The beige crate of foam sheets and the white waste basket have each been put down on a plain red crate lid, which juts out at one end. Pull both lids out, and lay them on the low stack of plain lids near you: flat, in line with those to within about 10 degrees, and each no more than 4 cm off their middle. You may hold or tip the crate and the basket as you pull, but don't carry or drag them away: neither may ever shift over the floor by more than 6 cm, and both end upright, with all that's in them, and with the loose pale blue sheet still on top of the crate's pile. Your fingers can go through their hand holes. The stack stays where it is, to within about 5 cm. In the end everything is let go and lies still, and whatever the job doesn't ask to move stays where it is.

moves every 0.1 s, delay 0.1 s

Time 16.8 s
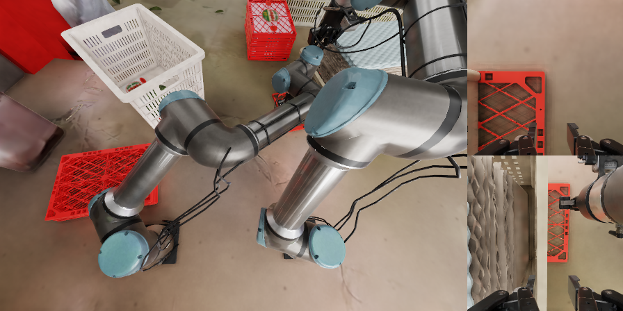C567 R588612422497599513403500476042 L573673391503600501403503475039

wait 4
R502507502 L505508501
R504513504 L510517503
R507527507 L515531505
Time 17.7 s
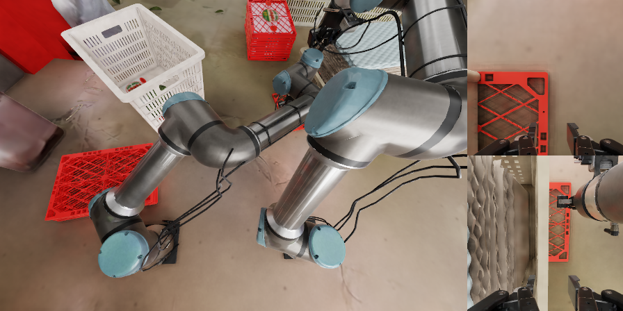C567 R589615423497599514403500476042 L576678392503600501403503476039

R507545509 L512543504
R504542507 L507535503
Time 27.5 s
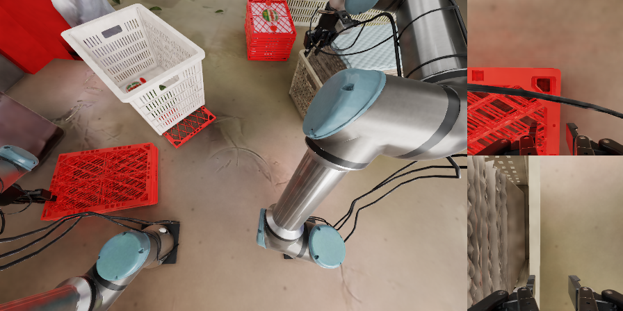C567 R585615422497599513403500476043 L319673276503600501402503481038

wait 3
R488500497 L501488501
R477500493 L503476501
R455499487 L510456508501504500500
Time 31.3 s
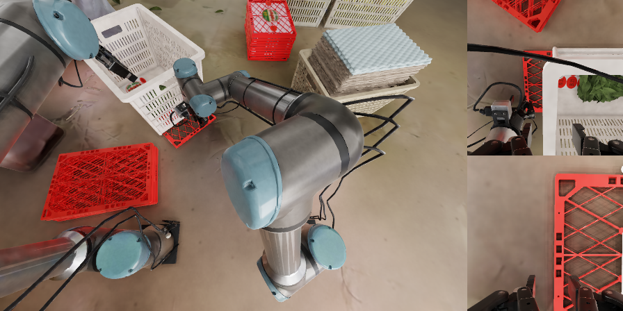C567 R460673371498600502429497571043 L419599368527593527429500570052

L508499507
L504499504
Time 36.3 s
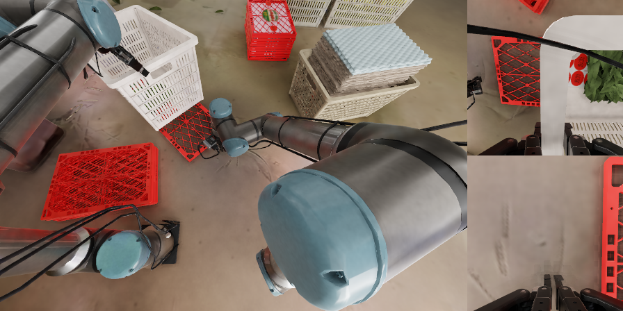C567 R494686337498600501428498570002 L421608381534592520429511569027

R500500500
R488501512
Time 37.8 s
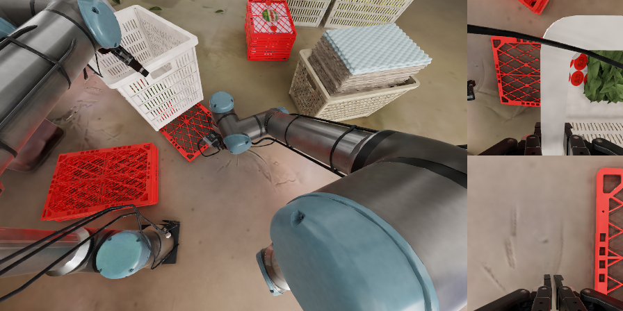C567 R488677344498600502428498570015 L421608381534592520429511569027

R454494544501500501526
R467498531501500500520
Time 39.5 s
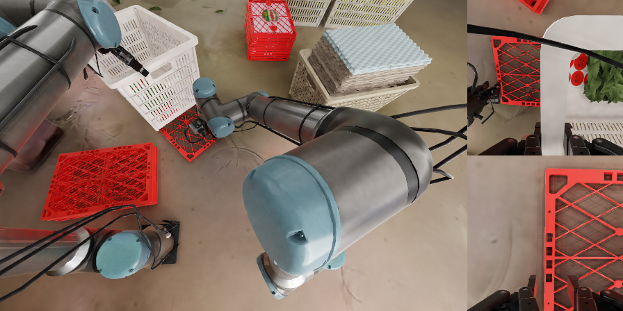C567 R476680356498600502428497570041 L421608381534592520429511569027

R497534502
R498529501
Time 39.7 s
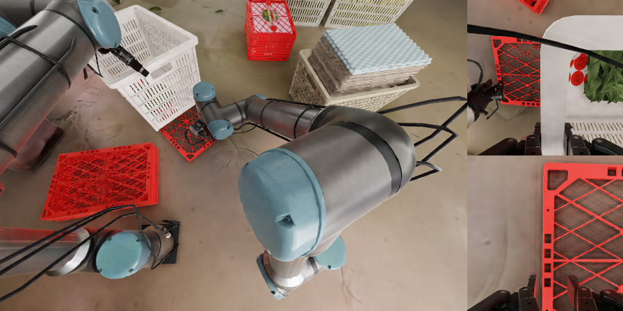C567 R475684356498600502428497570041 L421608381534592520429511569027

R499524500
R500518500
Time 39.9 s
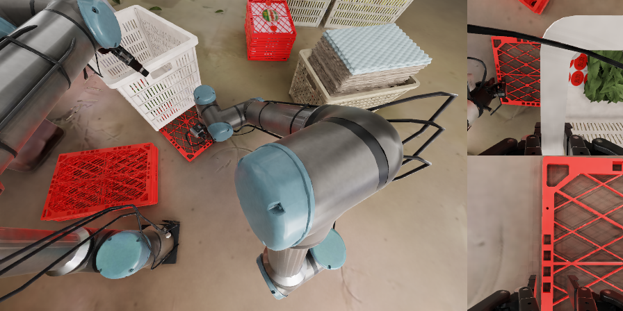C567 R475688356498600502428497570041 L421608381534592520429511569027

R500513499
R500508499
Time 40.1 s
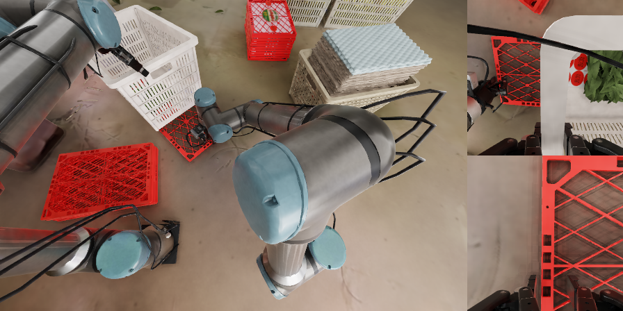C567 R475690356498600502428497570041 L421608381534592520429511569027

R500505499
R500502499500500500460
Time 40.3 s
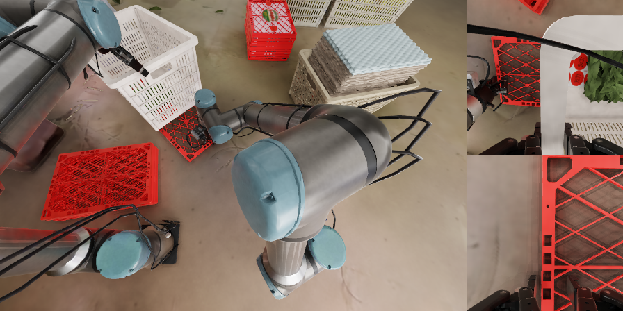C567 R475691356498600502428497570041 L421608381534592520429511569027

R500501500500500500460
R500500500500500500460
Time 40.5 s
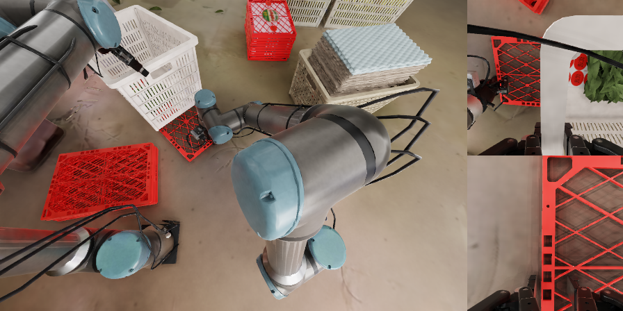C567 R475691356498600503428496570041 L421608381534592520429511569027

hold
R500500500500500500468
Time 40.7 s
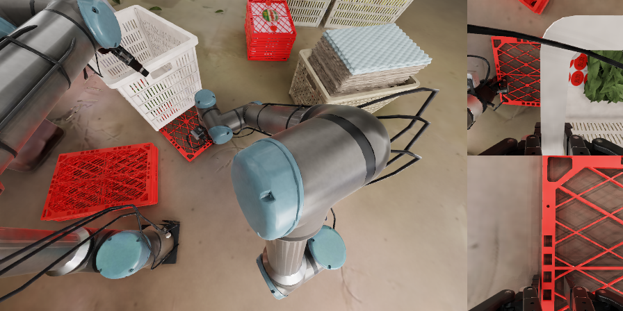C567 R475691356498600502428497570023 L421608381534592520429511569027

R500500500500500500477
R500500500500500500477
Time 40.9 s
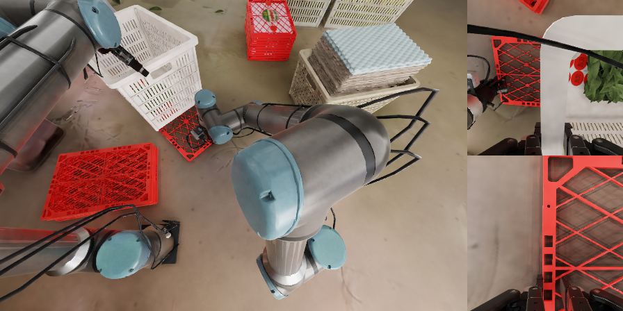C567 R475691356498600502428497570023 L421608381534592520429511569027

R504494497499500499477
R507489494498500498490
R521488480
R534488468
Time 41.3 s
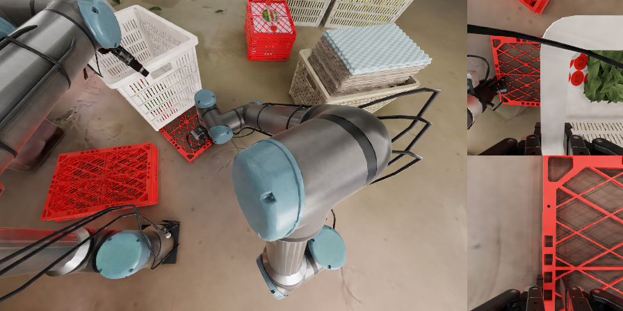C567 R476690355498600501428498570023 L421608381534592520429511569027

R548490456500500500490
R557492447
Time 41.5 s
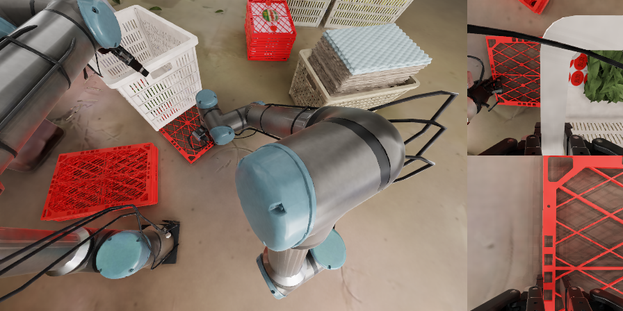C567 R480689350499600501428499570023 L421608381534592520429511569027

R563493441
R565494438
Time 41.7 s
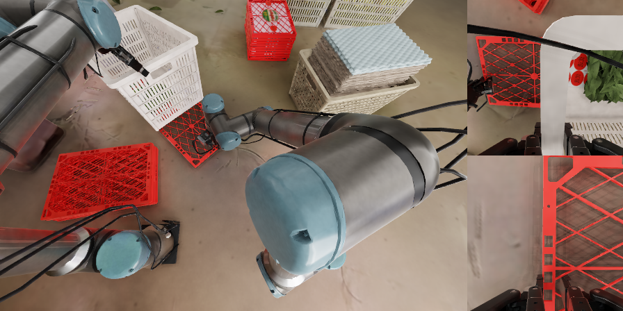C567 R487688344499600501428499570023 L421608381534592520429511569027

R567495436502500501490
R567495436
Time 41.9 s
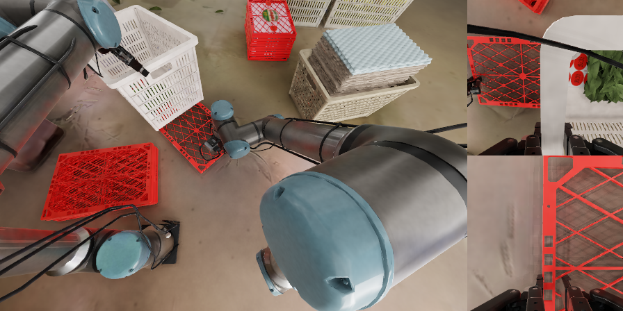C567 R495687336499600501428498570023 L421608381534592520429511569027

R559496443
R551496451
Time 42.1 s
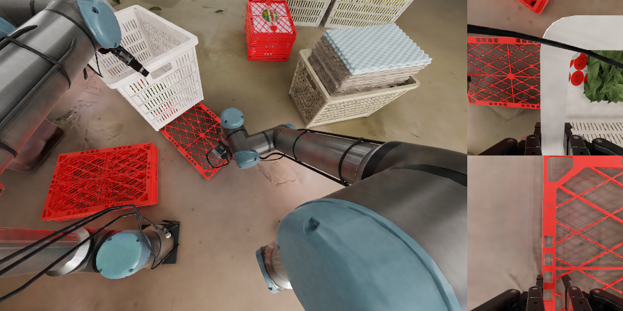C567 R503686328498600502428497570023 L421608381534592520429511569027

R537488464 L503507497501500501490
R526480476 L506513494502500502490
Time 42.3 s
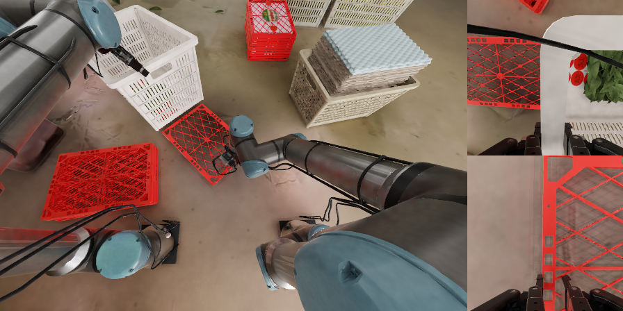C567 R509686323498600502428497570023 L421608381534592520429511569027

R518468484 L511523489504500504490
R514458488 L515530485505500506490
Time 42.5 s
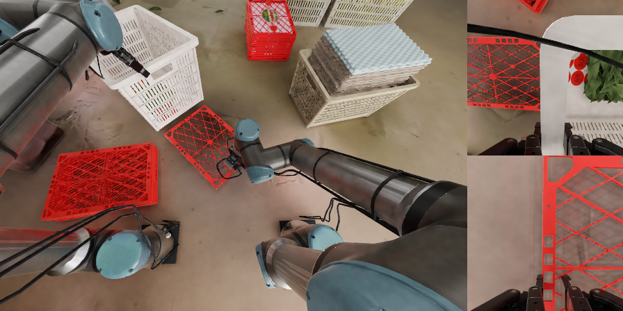C567 R512683320498600502428497570023 L422610381533592521429509570027

R512451490 L515531484505500506490
R511446491 L514530485505500506490
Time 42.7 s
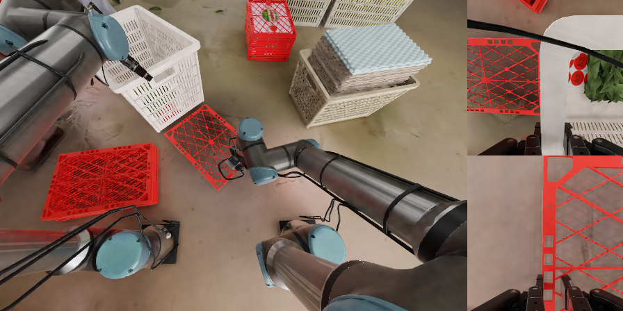C567 R514678318498600502428497570023 L424614379530592523429506570027

R509448492 L512524488504500505490
R509452493 L509520490504500504490
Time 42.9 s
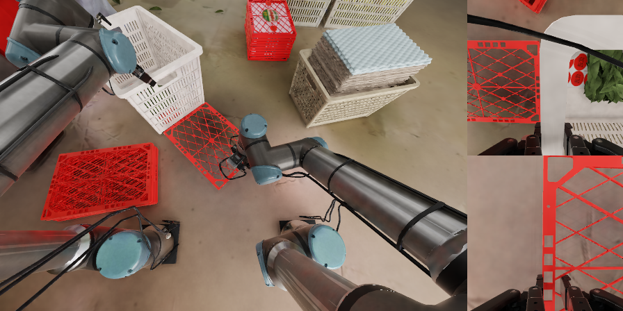C567 R515672317498600502428497570023 L425618377528593525429503570027

R506465495 L506513493502500502490
R504476497 L504508495
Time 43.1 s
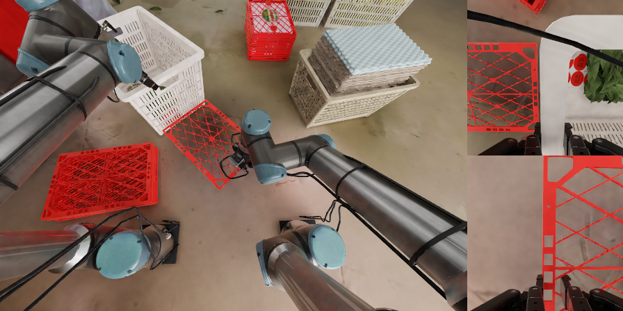C567 R516667316498600502428497570023 L426620376527593526429501570027

R503486499 L502504497501500501525
R501492500 L501501498500500500525
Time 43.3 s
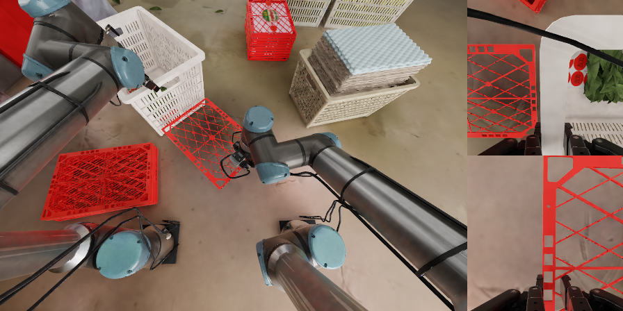C567 R516664316498600502428497570023 L427621376526593527429500570027

R501496501 L501500498500500500525
R501497501 L501500499500500500525
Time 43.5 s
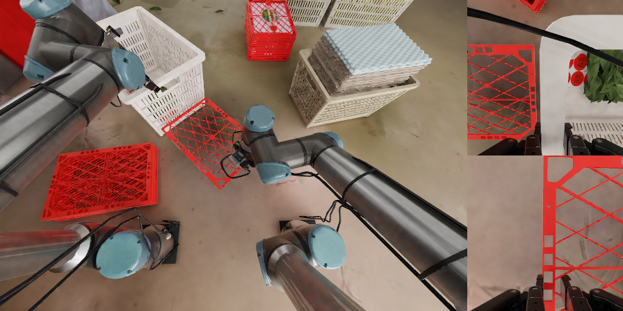C567 R516664316498600502428497570023 L427621376526593527429500570029

R500498501 L501500499500500500522
L500501499500500500506
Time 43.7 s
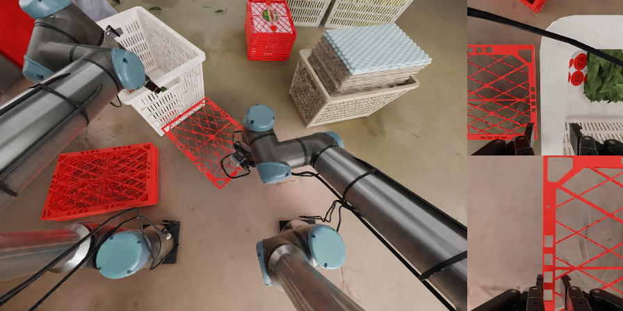C567 R516663316498600502428497570023 L427621376526593527429500570051

hold
hold
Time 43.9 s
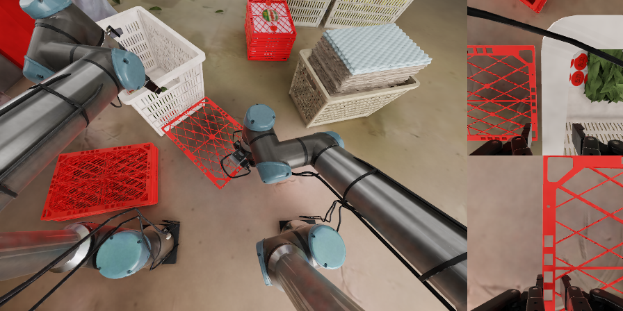C567 R516663316498600503428497570023 L427621375526593527429500570052

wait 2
R501501495500496500490 L497490498
R502501491500492500490 L495481495
R502501482500484500490 L491463491
R502501475500478500490 L487447488
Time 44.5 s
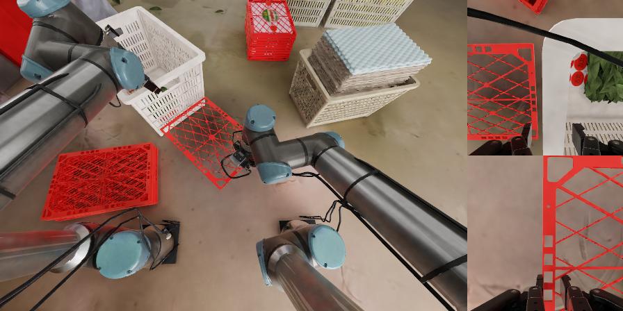C567 R516663315498600503426496567023 L426618375526593527429500570052

R498501472500473500490 L492435492
R494501470500470500490 L497427498
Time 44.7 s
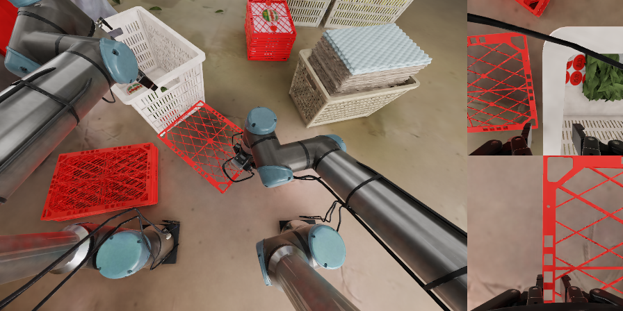C567 R517663312497600503420496559023 L425612373526593527429500570052

R485501472499468500490 L504434504
R478502474499467500490 L509443509
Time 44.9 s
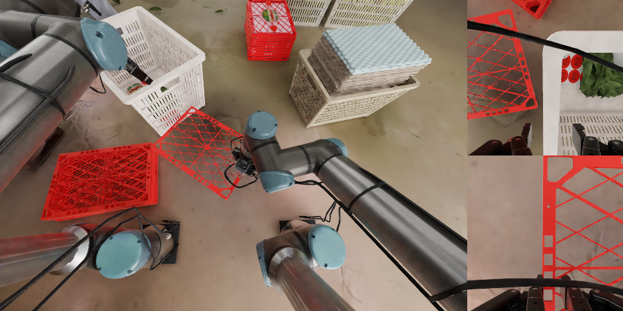C567 R516663309497600502413496548023 L424603373526593527429500570052

R460502480499468500490 L509460509
R445502486500468500490 L508476507
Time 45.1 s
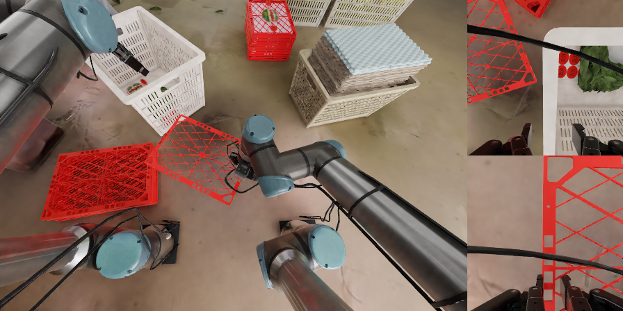C567 R513663306497600501407497536023 L426596374526593527429500570052

R429501496500474500490 L505487504
R418500504500478500490 L503494502
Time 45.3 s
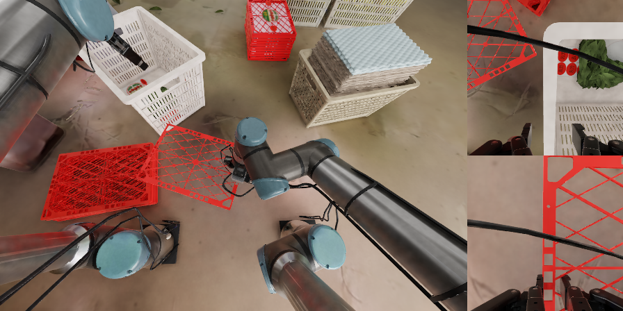C567 R504663305497600501402497521023 L427594375526593527429500570052

R411500511500484500490 L501497501
R408501515500489500490
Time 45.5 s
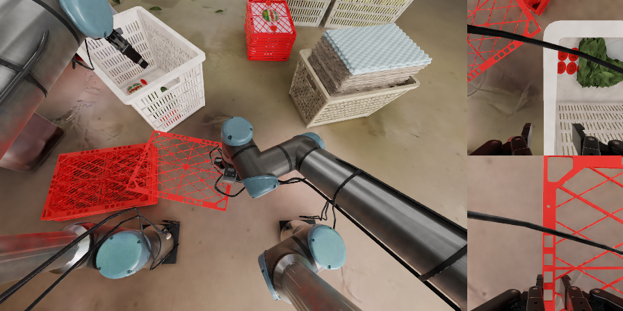C567 R496663305497600501401497515023 L427593375526593527429500570052

R406501517500492500490
R406502518500494500490
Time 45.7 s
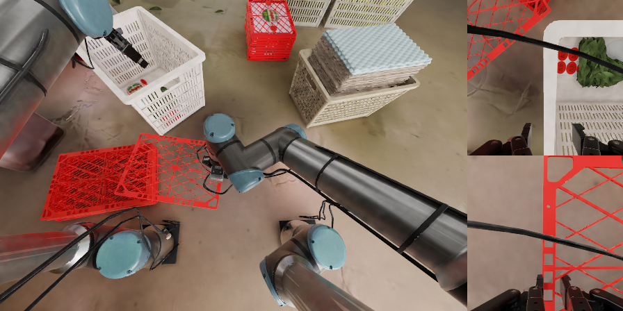C567 R485663308497600500401496511023 L427593375526593527429500570052

R405502517500494500490
R405502516500494500490
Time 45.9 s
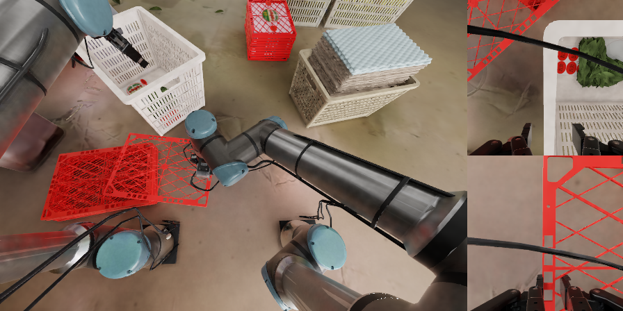C567 R473663310496600501400496509023 L427593375526593527429500570052

R405502513500493500490
R404502511500492500490
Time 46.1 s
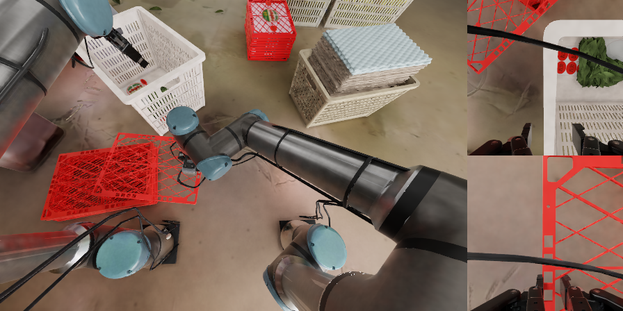C567 R462663312496600500400496506023 L427593375526593527429500570052

R404502509500491500490
R404502506500489500490
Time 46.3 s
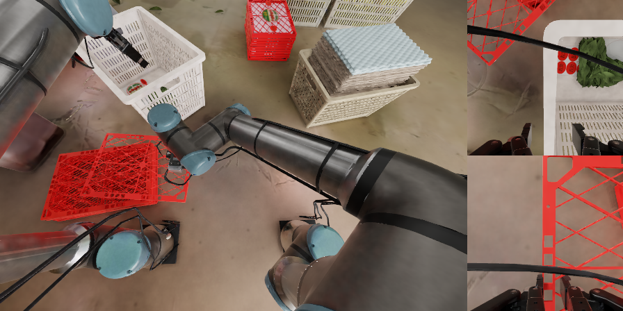C567 R450663314496600500400496503023 L427593375526593527429500570052

R404502504500488499490
R404502501500487499490
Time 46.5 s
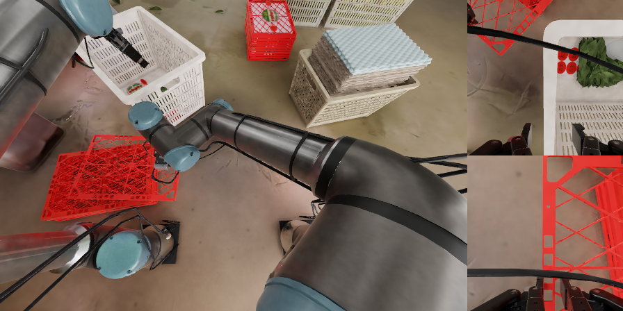C567 R436663315496600500400496497023 L427593375526593527429500570052

R407506499500486499490
R410510497500485500490
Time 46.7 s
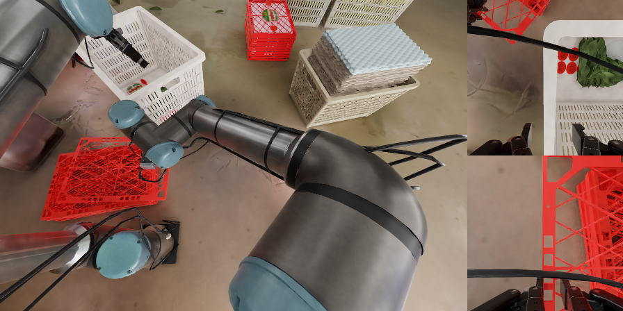C567 R427663315496600500400496493023 L427593375526593527429500570052

R431518496500488500490
R450525496500491500490
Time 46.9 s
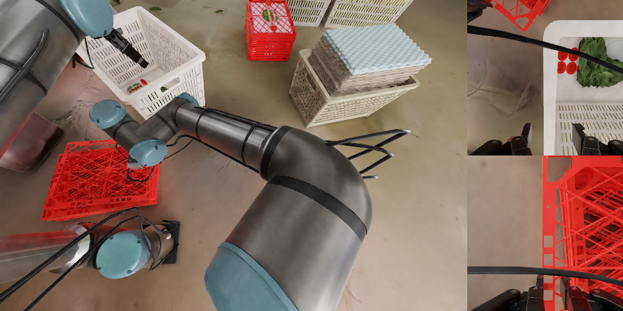C567 R417664315496600500401496487023 L427593375526593527429500570052

R470524496500494500490
R484520497500497500490
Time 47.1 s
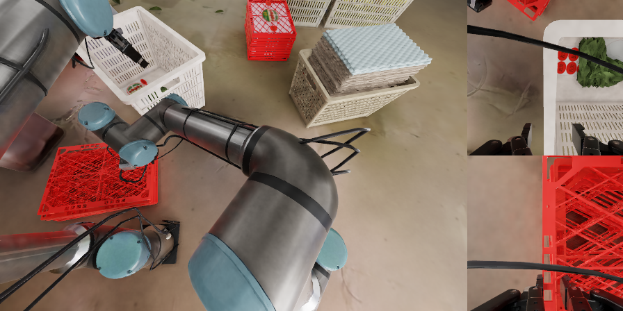C567 R412667315496600500401496484023 L427593375526593527429500570052

R492514499503498500516
R496510499506499501516
